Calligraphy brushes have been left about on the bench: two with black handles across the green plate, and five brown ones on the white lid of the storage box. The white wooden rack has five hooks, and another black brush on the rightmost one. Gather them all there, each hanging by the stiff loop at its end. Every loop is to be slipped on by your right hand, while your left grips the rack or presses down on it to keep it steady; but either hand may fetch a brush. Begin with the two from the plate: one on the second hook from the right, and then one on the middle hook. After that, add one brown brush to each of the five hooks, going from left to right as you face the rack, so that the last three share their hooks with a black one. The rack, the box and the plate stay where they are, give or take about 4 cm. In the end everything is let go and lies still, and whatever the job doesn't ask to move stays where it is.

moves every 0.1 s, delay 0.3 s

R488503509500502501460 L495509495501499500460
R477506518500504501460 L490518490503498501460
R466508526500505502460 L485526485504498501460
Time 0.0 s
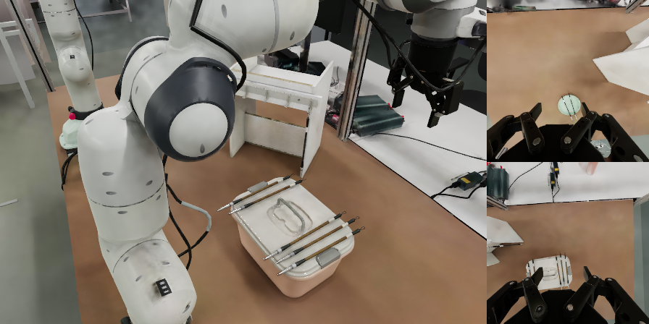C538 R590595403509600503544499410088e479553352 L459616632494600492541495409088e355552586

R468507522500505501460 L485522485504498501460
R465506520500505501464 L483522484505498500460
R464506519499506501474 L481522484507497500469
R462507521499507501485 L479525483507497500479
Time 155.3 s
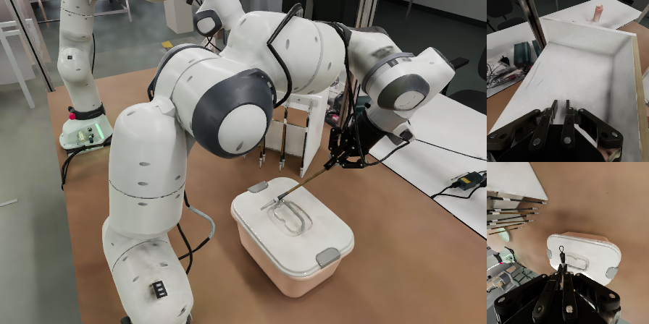C538 R557644428453587516554542427007e489558359 L527639551551586493488499401023e379562581

R481483529514501496493 L501537505
R480484530514501494493 L501537505
R480484533515502493493 L501537505
R479484539517502491493 L501537505
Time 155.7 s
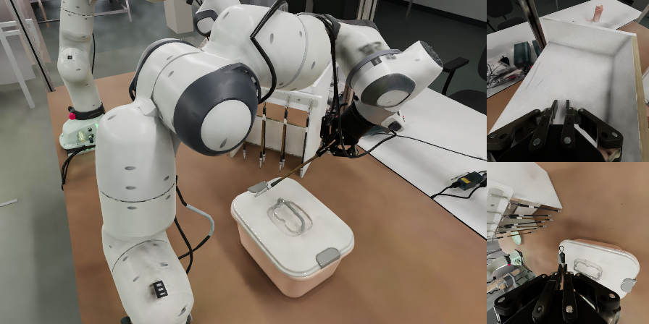C538 R552640438457586528555549432007e483555357 L527639551551586493488499401023e379562581

R476485542517502489493 L501537505
R476486543517503488493 L501537505
R477487538516503488493 L501537505
R479491538515502486493 L501537505
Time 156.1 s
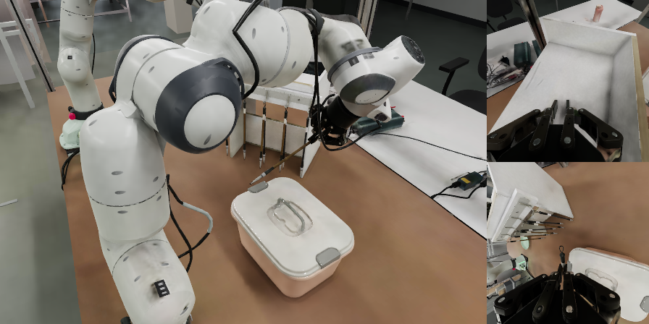C538 R549637449465584541558554438007e477553355 L527639551551586493488499401023e379562581

R481493538515502484493 L501537505
R484495531512502486493 L501537505
R485499531511502483493 L501537505
R488502533512501480493 L501537505
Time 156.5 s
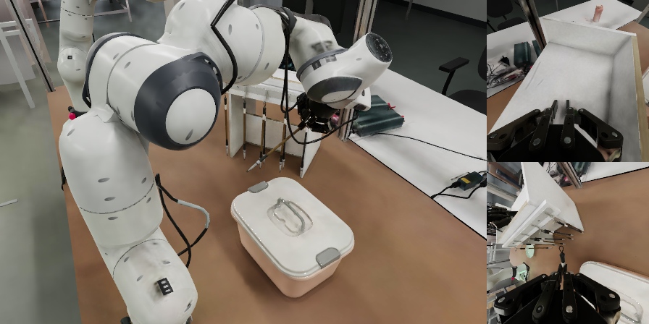C538 R543635463478582553564554445007e470551353 L527639551551586493488499401023e379562581

R491507533511500477493 L501537505
R493512531509500475493 L501537505
R499517524507499474493 L501537505
R505520521505498474493 L501537505
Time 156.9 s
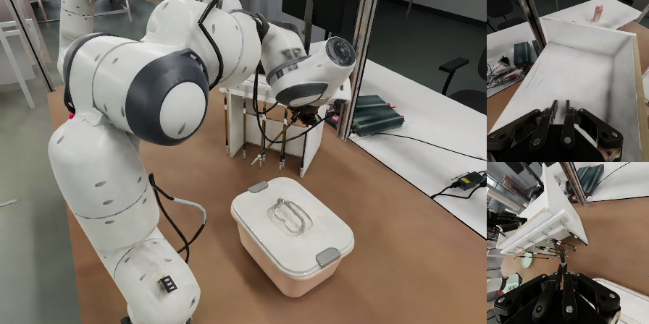C538 R540636475494578562573546449007e466550353 L527639551551586493488499401023e379562581

R513525516502496474493 L501537505
R518526512500496476493 L501537505
R518522509500497482493 L501537505
R518518508499497486493 L501537505
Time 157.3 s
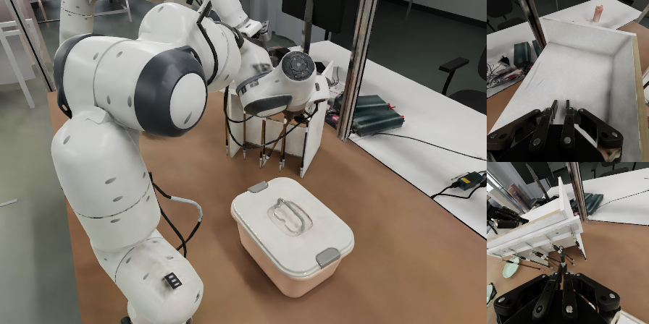C538 R540642483514573567584527452007e465551357 L527639551551586493488499401023e379562581

R517512508499497489493 L501537505
R516506510500498491493 L501537505
R515504511501498492493 L501537505
R513503512501498493493 L501537505
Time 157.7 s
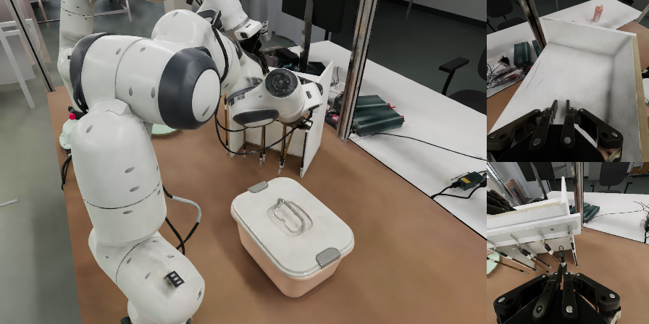C538 R544649483525571565588511454007e469553362 L527639551551586493488499401023e379562581

R512503511500498494493 L501537505
R512503511500499495493 L501537505
R512503510500499495493 L501537505
R511502509501499496493 L501537505
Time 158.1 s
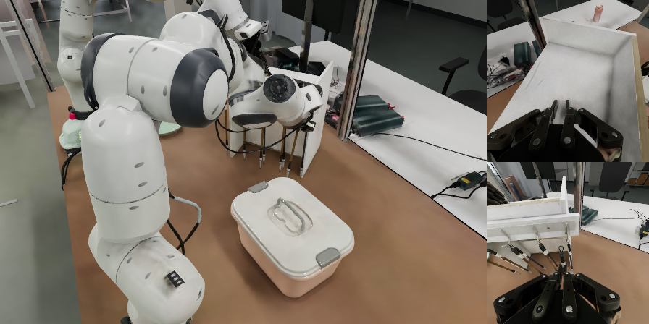C538 R547651484528570565590505456007e471554365 L527639551551586493488499401023e379562581

R509500508501499497493 L501537505
R507498507 L501537505
R507497506 L501537505
R506496506 L501537505
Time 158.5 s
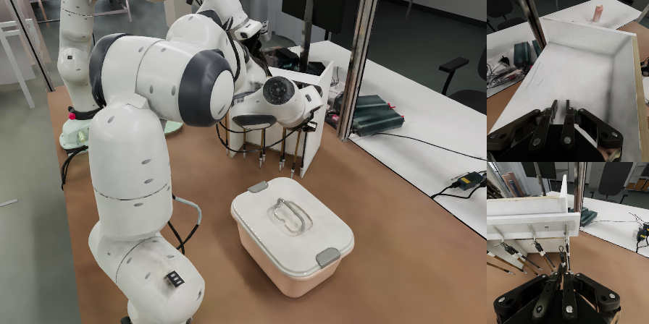C538 R549653485530570565590501457007e473555367 L527639551551586493488499401023e379562581

R506496505 L501537505
R505497505 L501537505
R503499503 L501537505
R502500502 L501537505
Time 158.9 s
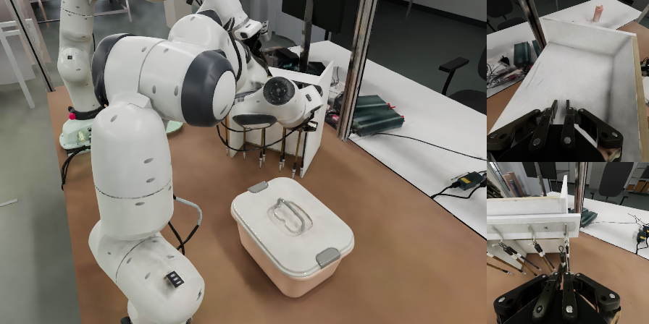C538 R550653486531569565590501457007e473555368 L527639551551586493488499401023e379562581

L501537505
L501537505
L501537505
L501537505
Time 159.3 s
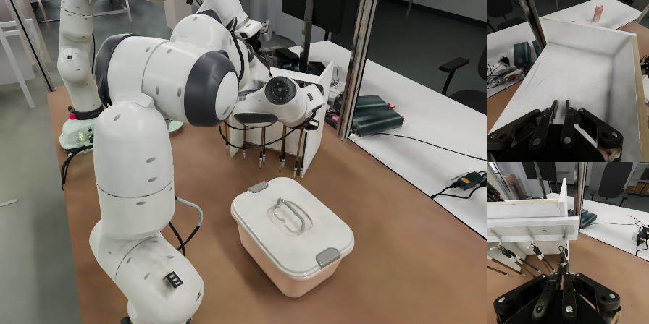C538 R551652487531569566590501457007e474555368 L527639551551586493488499401023e379562581

L501537505
R501503500 L501537505
R504507501 L501537505
R505509502 L501537505
R507510504 L501537505
R507509506 L501537505
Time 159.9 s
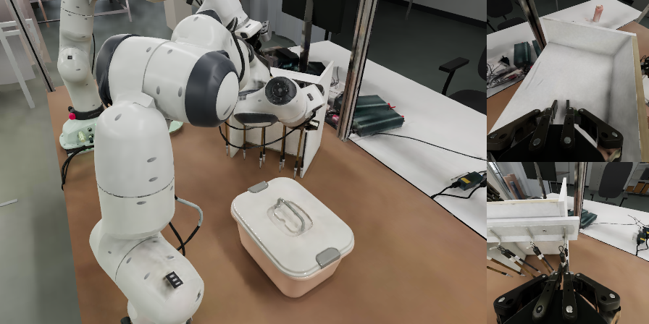C538 R551653487531569566590501457007e475556369 L527639551551586493488499401023e379562581

R506507507 L501537505
R505505507 L501537505
R504504507 L501537505
R503504507 L501537505
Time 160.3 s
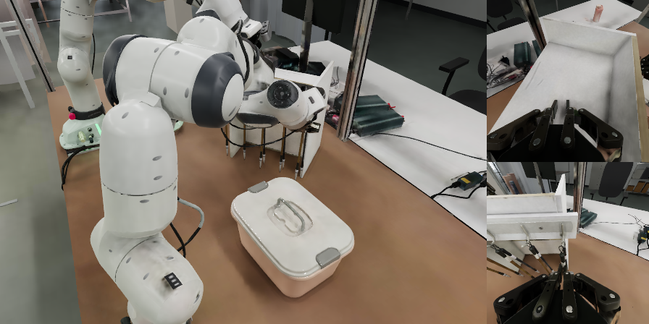C538 R552656488531569566590501457007e476557370 L527639551551586493488499401023e379562581

R503504507 L501537505
R504504507 L501537505
R504505507 L501537505
R504505507 L501537505
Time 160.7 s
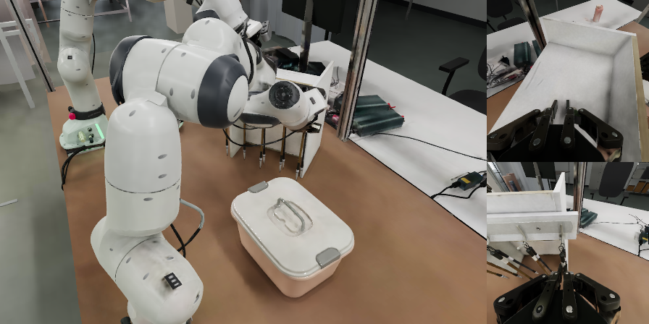C538 R553657490531569566590501457007e478558372 L527639551551586493488499401023e379562581

R504506507 L501537505
R503504505 L501537505
R502503504 L501537505
R501501502 L501537505
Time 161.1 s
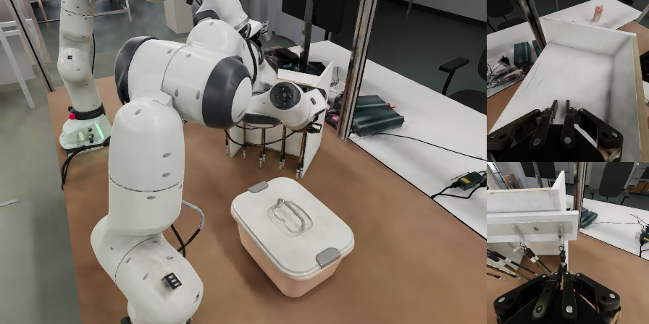C538 R554658491531569566590501457007e479559373 L527639551551586493488499401023e379562581

L501537505
L501537505
L501537505
L501537505
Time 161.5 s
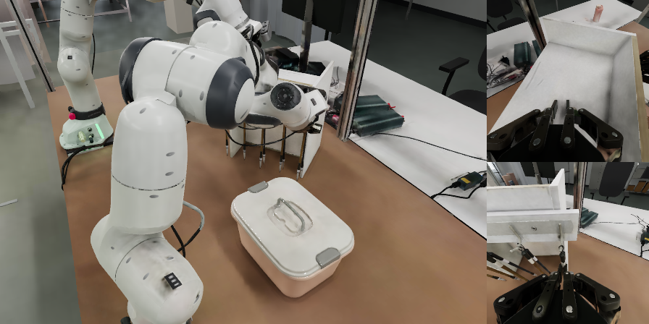C538 R554659492531569566590501457007e480560374 L527639551551586493488499401023e379562581

L501537505
R501500500500500500523 L501537505
R501500500500500500523 L501537505
R500500500500500500522 L501537505
R500501500500500500512 L501537505
L501537505
L501537505
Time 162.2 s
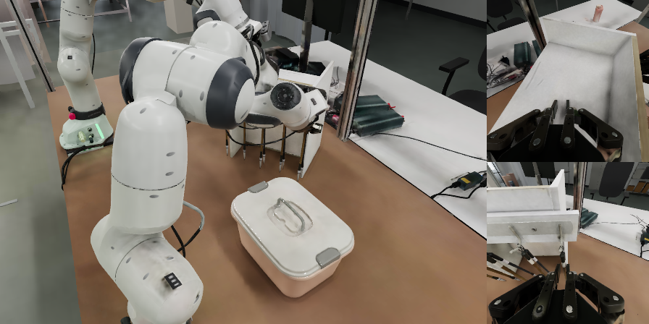C538 R555658492531569566590501457027e480560374 L527639551551586493488499401023e379562581

L501537505
L501537505
L501537505
L501537505
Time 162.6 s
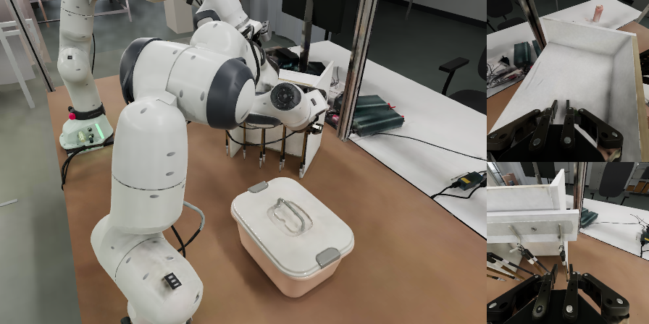C538 R555659492531569566590501457030e480560374 L527639551551586493488499401023e379562581

L501537505
L501537505
R495496490 L501522505
R490492480499500501500 L501507505
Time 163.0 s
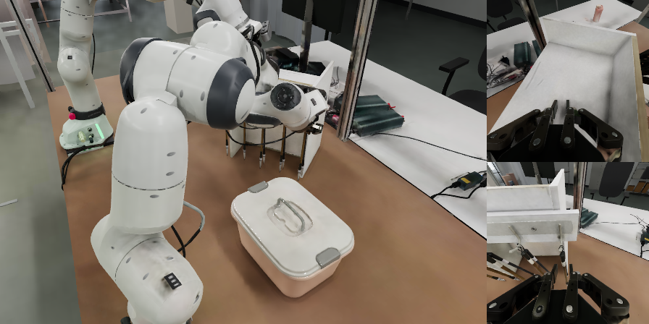C538 R555659492531569566590501457030e480560374 L527639551551586493488499401023e379562581

R488489476 L501501505
R481479464496500502540 L501481505501500503540
R481480466496500502540 L502481504500500502540
R473474456494500505540 L503463503500501501540
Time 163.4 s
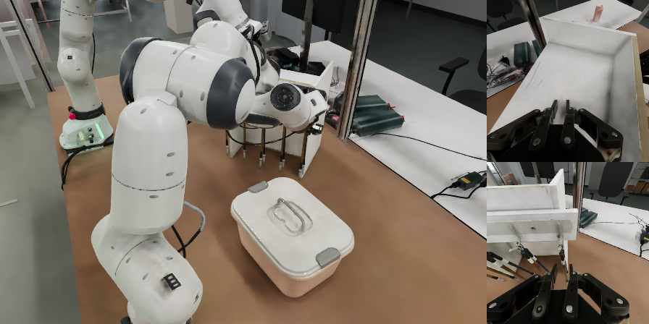C538 R555658490531569566590500457030e479559373 L526639551551586493488499401023e379562581

R465468446491500507540 L502451502501501501540
R468474451492500507535 L503461502501502501540
R464469442490501508526 L503455503501502501532
R470480452492502507516 L504472503500502501523
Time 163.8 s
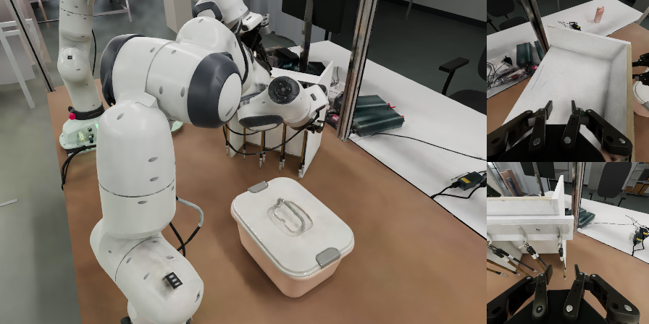C538 R553651484531571563591498458062e473555365 L526630551550586494489499401055e377560580

R477489462494502506506 L505485503500502501513
R484499472496502504500 L505498503
R489506479497502504500 L505504502
R491508484497502504500 L505505502
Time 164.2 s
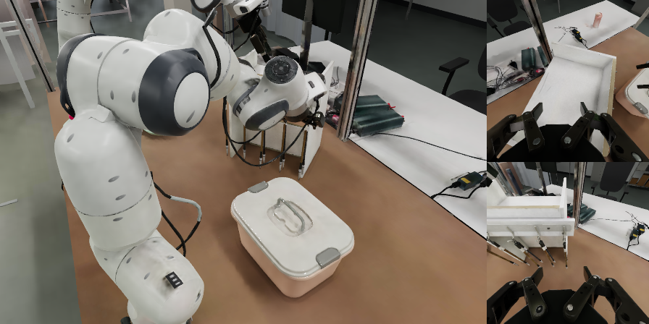C538 R547642475528575559591499458088e464551355 L526617551551586495489500401088e375559579

R492506486497502504500 L505505502
R493502489498502503500 L506504502
R494499492 L506503502
R495498496 L505502502
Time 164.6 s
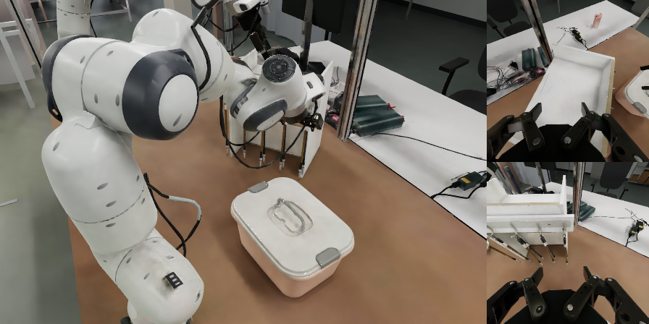C538 R545644471527577557590500457088e461550352 L526617551550586494488500401087e375559579

R497498499 L504501502
L502500501
hold
R501501502
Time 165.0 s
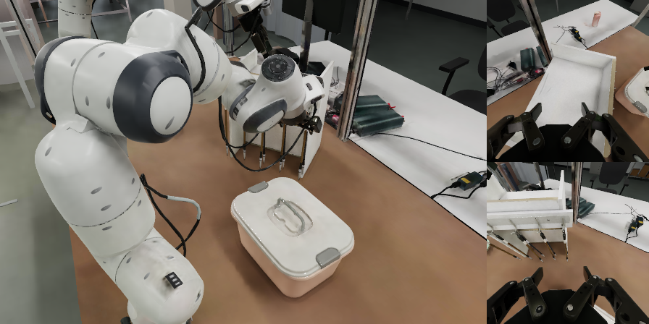C538 R544643469527578556590501456088e460550350 L527618552550587494487500401087e376560580

R501501502
R501501502
R501501502
R502501502
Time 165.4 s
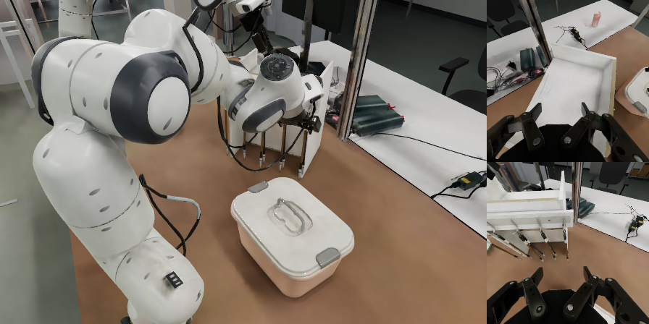C538 R543643469527578556590501456088e460550350 L527618552550587493488500401087e377560580

R502501502
R502501502
R501501502
R501501502
R501501502
R502500502
R502499502
R502499502
R502499502
R501499501
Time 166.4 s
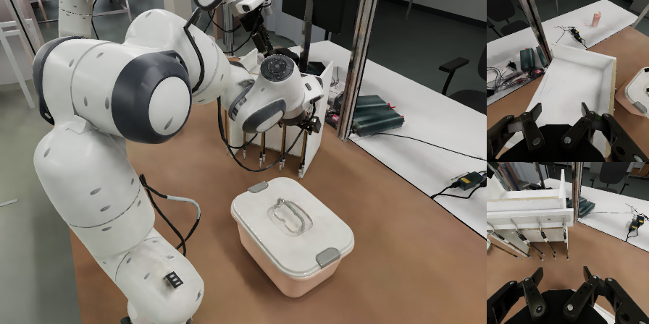C538 R543643469526578556590501456088e460550350 L527618552550587493488500401087e377560580

hold
hold
hold
hold
hold
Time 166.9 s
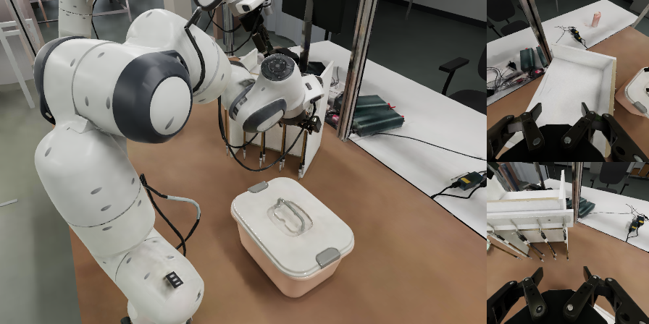C538 R544643470526578556590501456088e460550350 L527618552550587493487500401087e377560580

hold
hold
hold
hold
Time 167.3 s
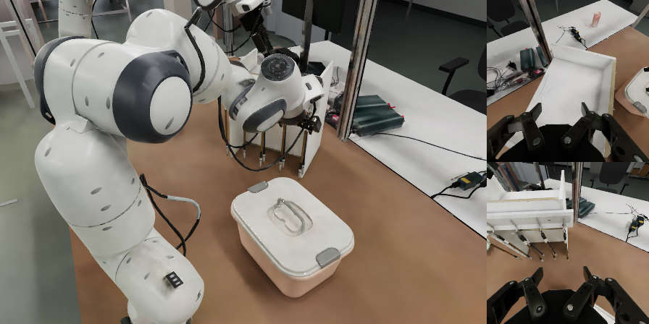C538 R544643470527578556590501456088e460550350 L527618552550587494487500401087e376560580

hold
hold
hold
hold
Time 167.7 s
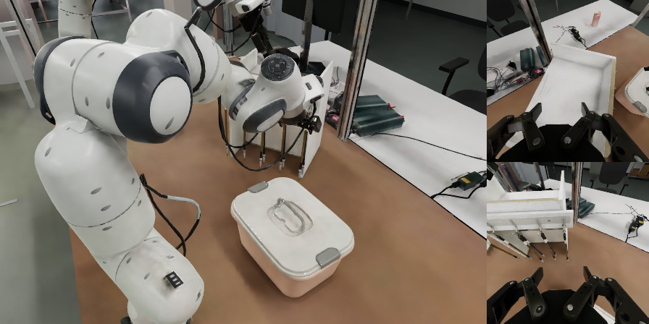C538 R544643470527578557590501456088e460550350 L527618552549587494487500401087e376560580

done
